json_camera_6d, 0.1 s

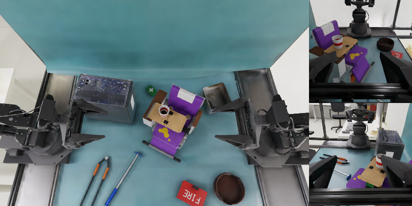R 198 62 576, -100 0 0, 0 -93 37, 73. L -164 66 594, 100 3 5, -1 91 -42, 73. Camera 860, 0 -42 -91
{"right": {"position": [0.198, 0.062, 0.576], "rotation": [0.003, -0.373, -0.928, -0.002, -0.928, 0.373], "gripper": 0.073}, "left": {"position": [-0.164, 0.066, 0.594], "rotation": [0.057, -0.416, -0.907, -0.009, 0.909, -0.418], "gripper": 0.073}}

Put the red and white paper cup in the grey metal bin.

{"right": {"position": [0.192, 0.061, 0.579], "rotation": [-0.044, -0.373, -0.927, 0.004, -0.928, 0.373], "gripper": 0.073}, "left": {"position": [-0.164, 0.066, 0.594], "rotation": [0.057, -0.416, -0.907, -0.009, 0.909, -0.418], "gripper": 0.073}}
